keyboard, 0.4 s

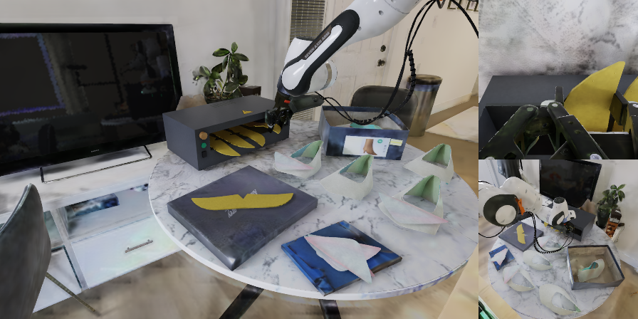R 137 350 962, -19 94 27, -80 1 -60, 50. Camera 445, -1 45 89, 100 2 0

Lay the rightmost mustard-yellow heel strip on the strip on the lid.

> d15 r66 s21 x40
